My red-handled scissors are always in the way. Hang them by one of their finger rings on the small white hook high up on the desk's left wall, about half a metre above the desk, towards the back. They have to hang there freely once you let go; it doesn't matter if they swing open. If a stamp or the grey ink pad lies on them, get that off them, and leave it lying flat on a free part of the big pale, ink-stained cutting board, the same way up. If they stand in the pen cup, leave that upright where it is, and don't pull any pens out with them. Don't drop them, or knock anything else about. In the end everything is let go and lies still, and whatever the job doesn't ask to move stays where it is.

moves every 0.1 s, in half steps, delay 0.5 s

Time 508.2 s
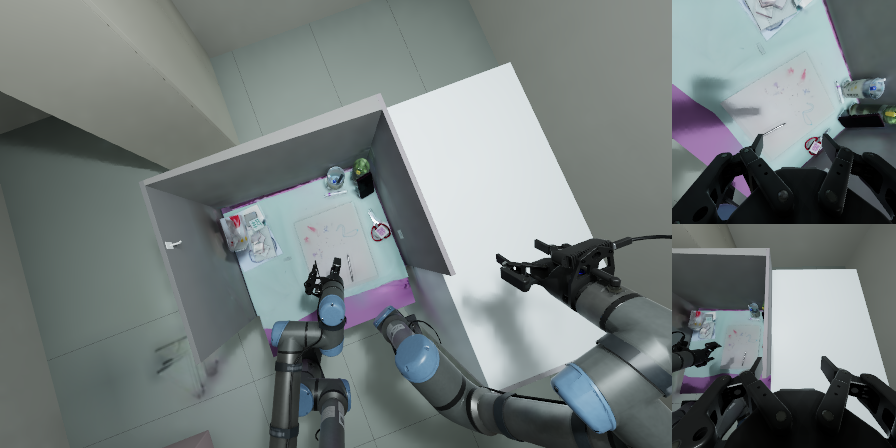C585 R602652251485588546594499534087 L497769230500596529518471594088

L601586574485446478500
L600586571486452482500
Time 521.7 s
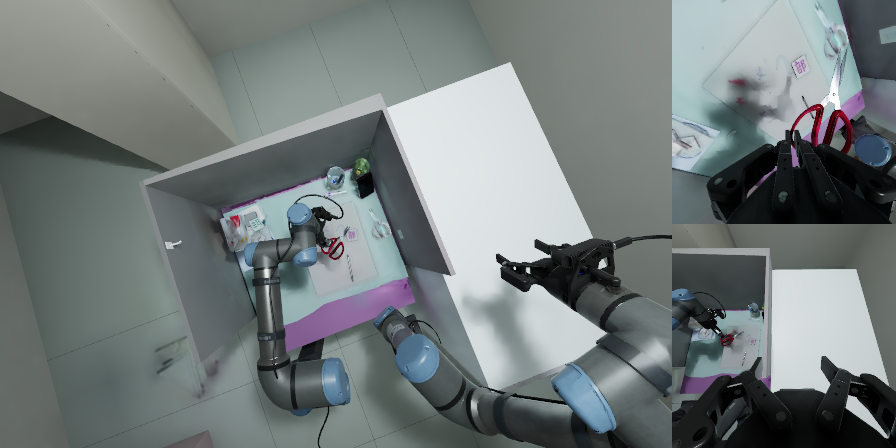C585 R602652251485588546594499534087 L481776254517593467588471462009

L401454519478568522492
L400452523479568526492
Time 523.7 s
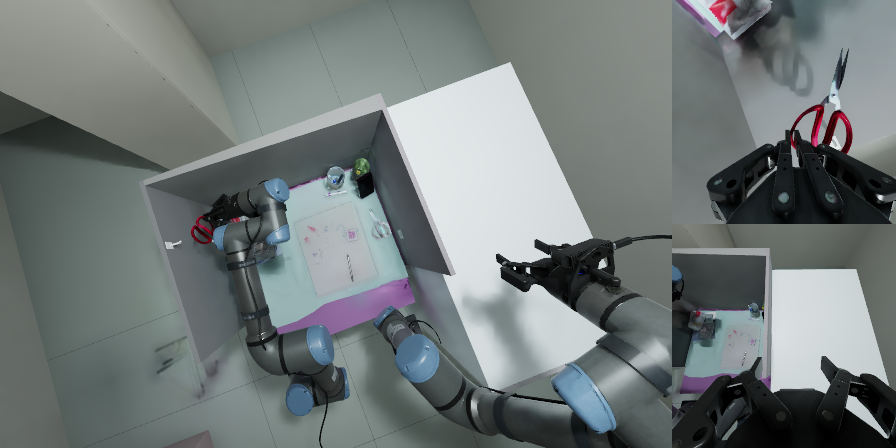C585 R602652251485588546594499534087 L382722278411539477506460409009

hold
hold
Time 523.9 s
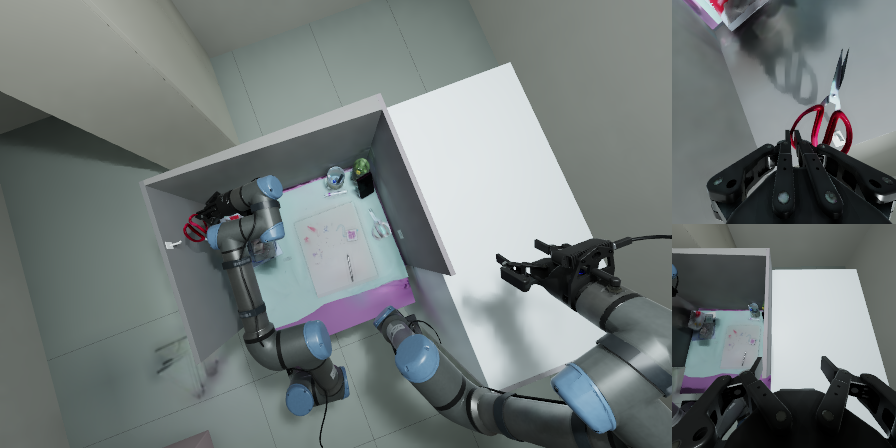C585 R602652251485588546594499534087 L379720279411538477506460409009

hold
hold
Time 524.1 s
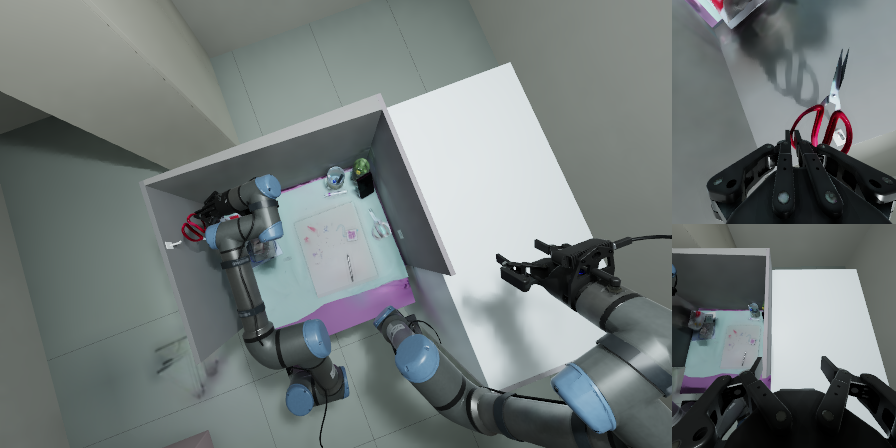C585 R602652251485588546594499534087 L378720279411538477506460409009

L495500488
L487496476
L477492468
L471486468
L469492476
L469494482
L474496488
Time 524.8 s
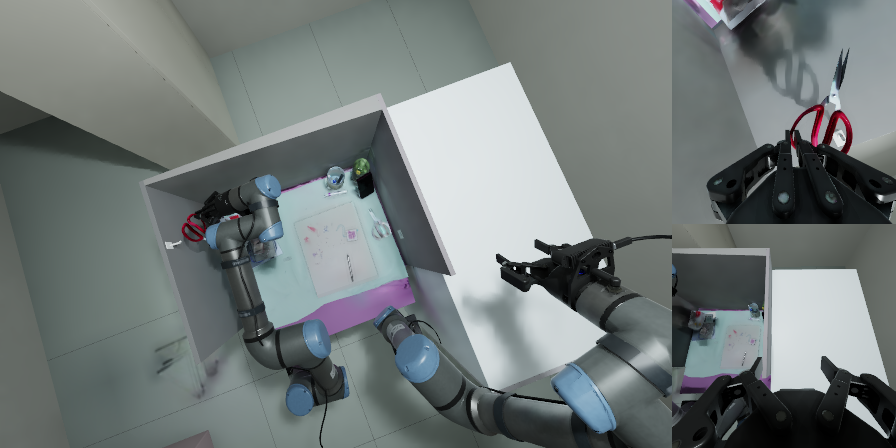C585 R602652251485588546594499534087 L378721278411538477506459409009

L476498488
L484504488
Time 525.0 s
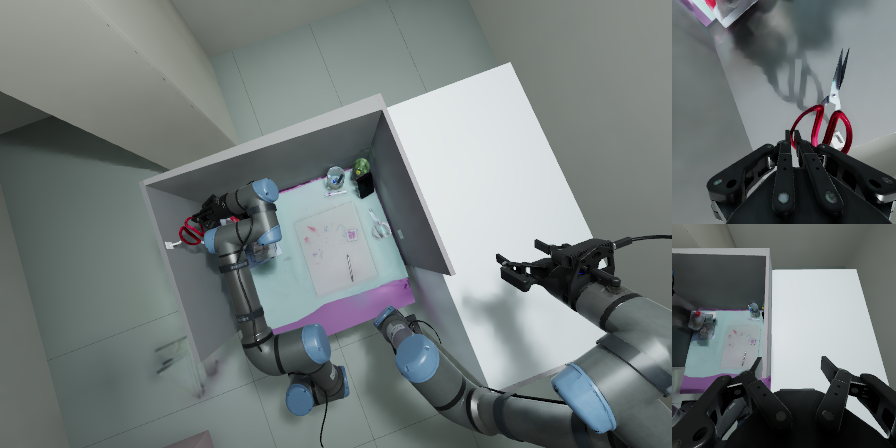C585 R602652251485588546594499534087 L376720276410538477506459409009

L489510487
L497514489
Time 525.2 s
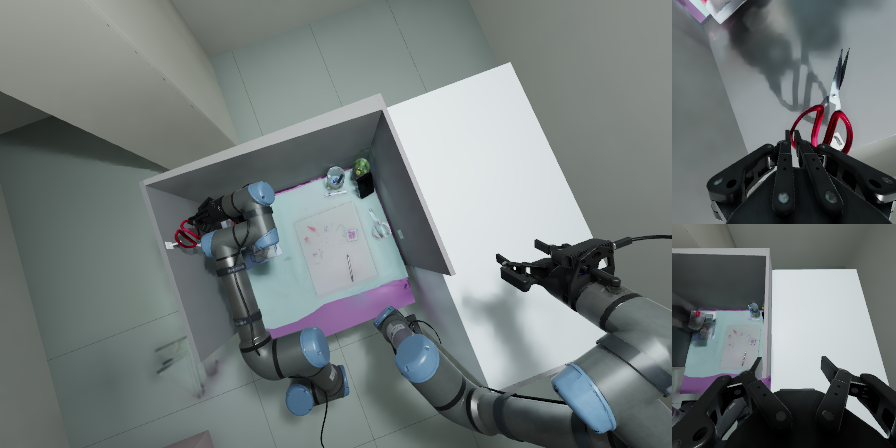C585 R602652251485588546594499534087 L373720274410538477506459409009

L498516489
L501510494
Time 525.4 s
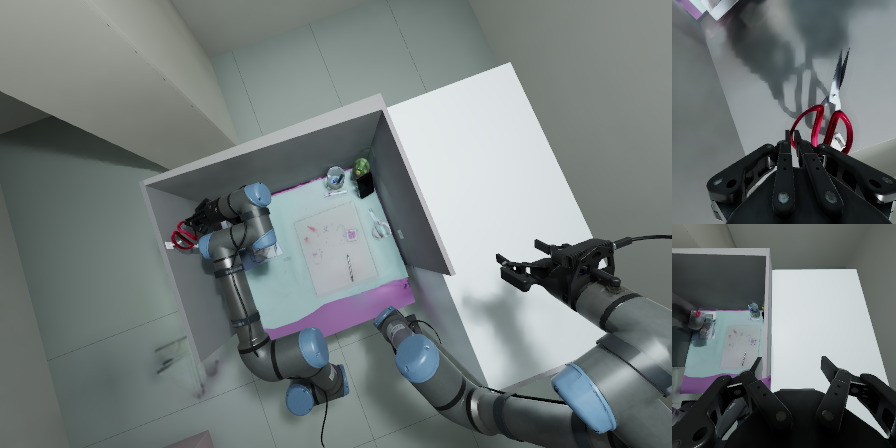C585 R602652251485588546594499534087 L370720273410538477506459409009

L501502496
hold
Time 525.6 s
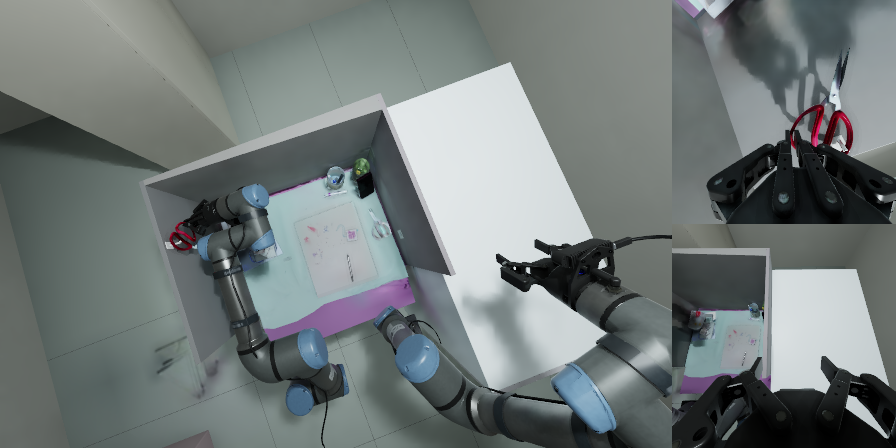C585 R602652251485588546594499534087 L369721272410538477506459409009

hold
hold
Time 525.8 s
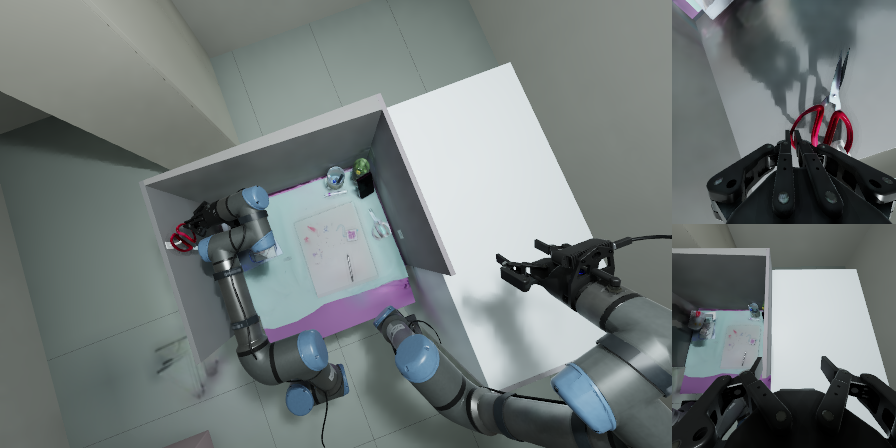C585 R602652251485588546594499534087 L369722271410538477506459409009

hold
hold
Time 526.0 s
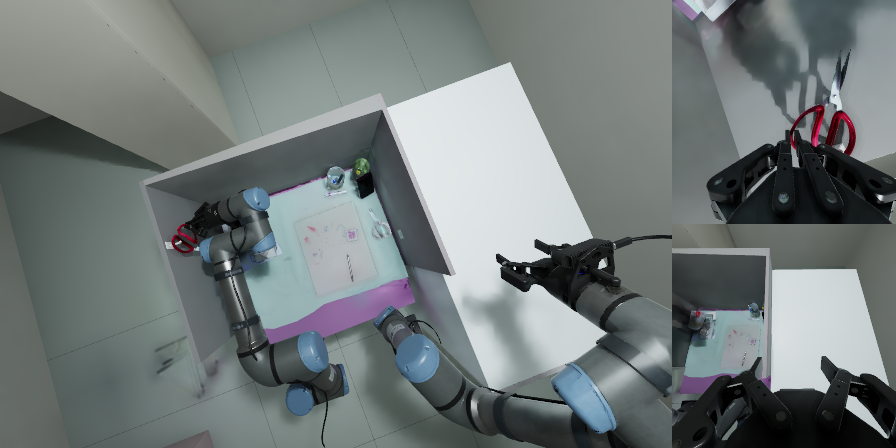C585 R602652251485588546594499534087 L369723270410538477506459409009

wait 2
L500498498500500500518
L500500500500500500518
L514504501498500500518
L526512504498500500507
L548518507
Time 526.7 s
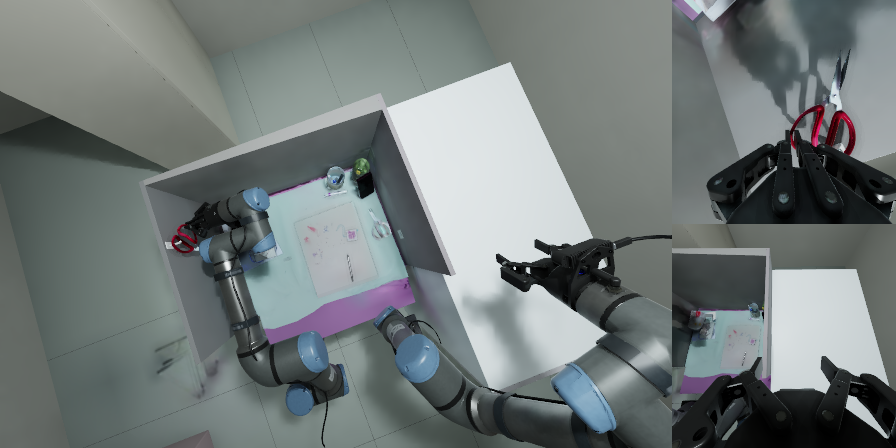C585 R602652251485588546594499534087 L369723270411538477506460409009

L560522508
L560522508
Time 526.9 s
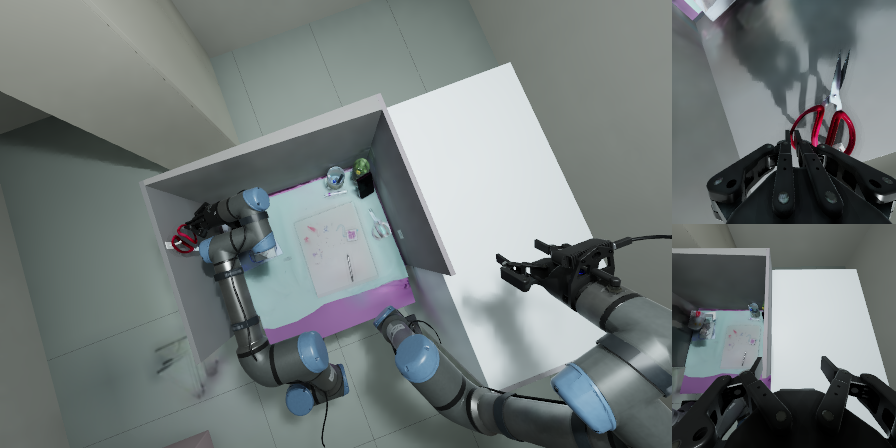C585 R602652251485588546594499534087 L369723270411538477506460409014

L550516506
L526510504
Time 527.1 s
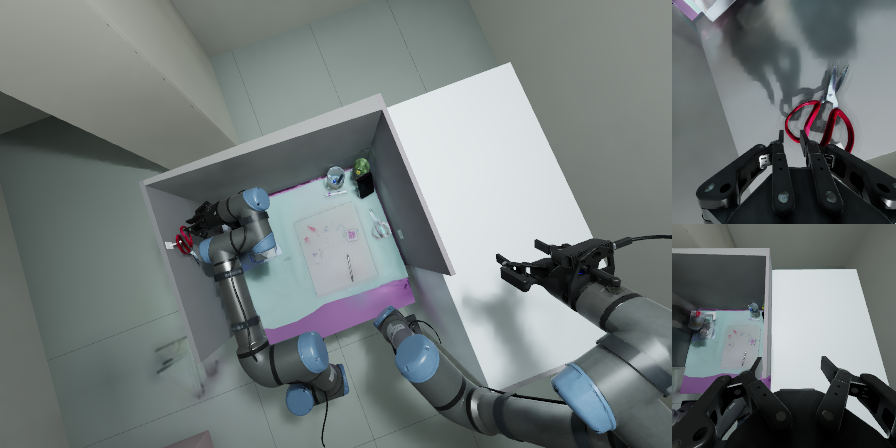C585 R602652251485588546594499534087 L370723270411539477506459409027

L512504503
hold
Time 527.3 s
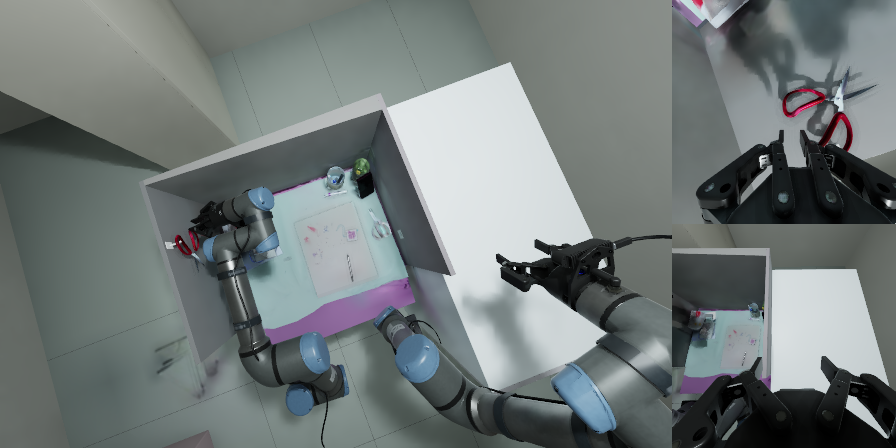C585 R602652251485588546594499534087 L374725271411539477506459409026

hold
hold
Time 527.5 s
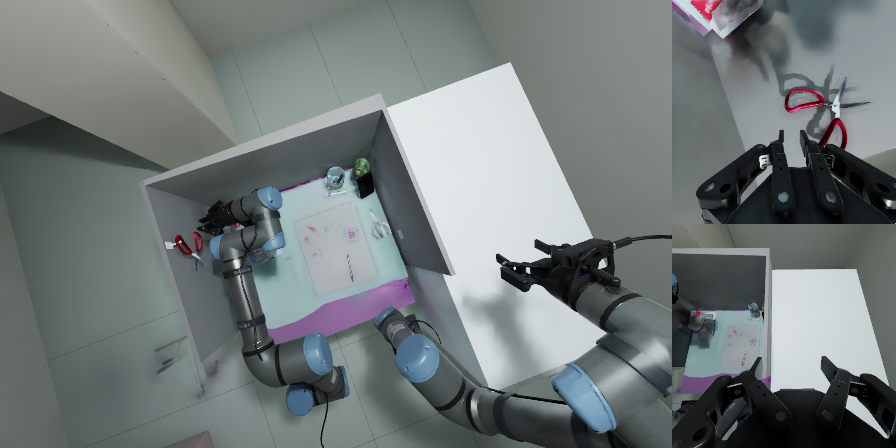C585 R602652251485588546594499534087 L379727271411539477506459409026

hold
hold
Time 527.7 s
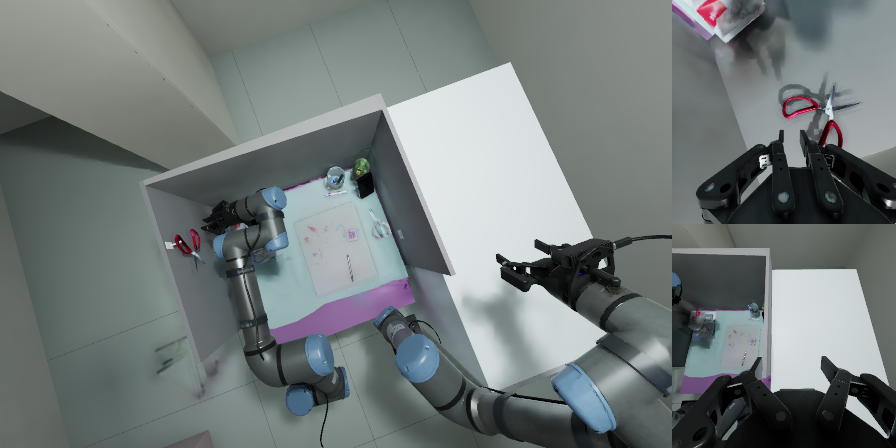C585 R602652251485588546594499534087 L381727272411539477506459409026

L516500494500500500540
L528498486500500500540
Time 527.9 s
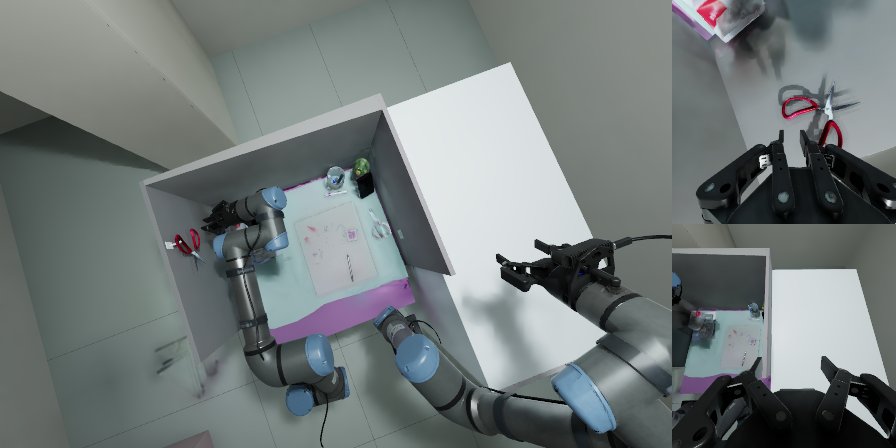C585 R602652251485588546594499534087 L381727272411539477506459409026

L549492475500500500540
L559486467500500500539
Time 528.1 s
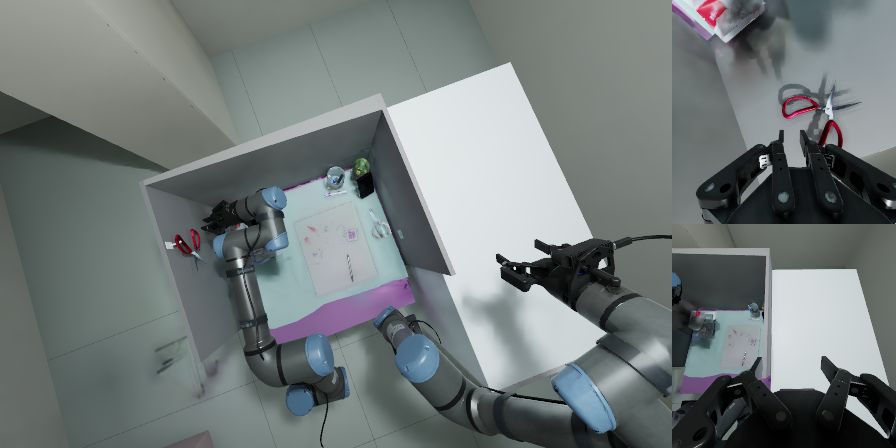C585 R602652251485588546594499534087 L381727272411539477506459409026

L566486465500500500526
L564488466500500500514
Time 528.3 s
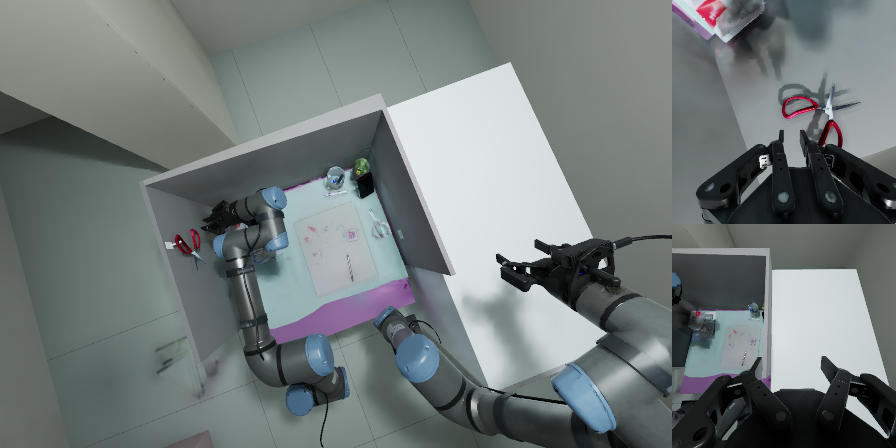C585 R602652251485588546594499534087 L381727272411538477506459409027

L547492474
L535494482
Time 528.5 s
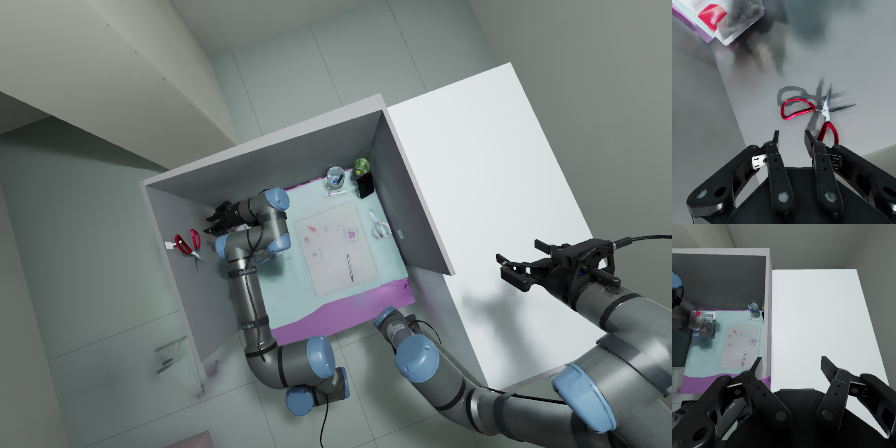C585 R602652251485588546594499534087 L384727270411538477506459409047

L517498490
L509498496
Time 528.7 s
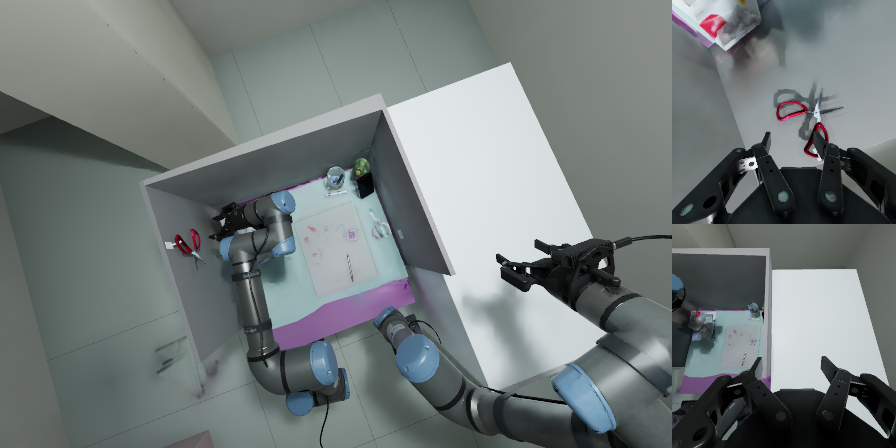C585 R602652251485588546594499534087 L390726267411538477506459409073

hold
hold
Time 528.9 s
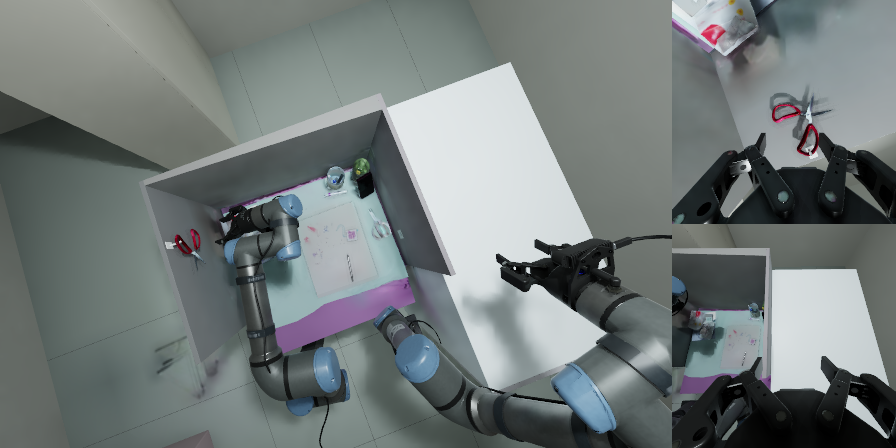C585 R602652251485588546594499534087 L395725264411538477506459409080

hold
hold
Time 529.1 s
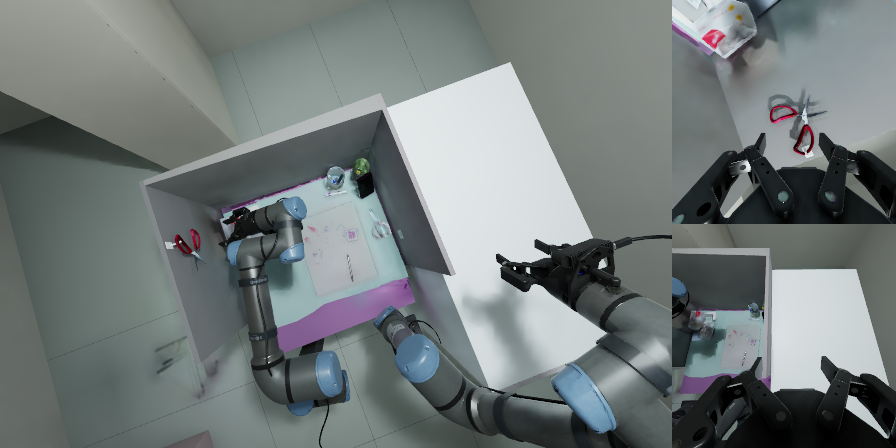C585 R602652251485588546594499534087 L398725263411538477506459409081

hold
hold
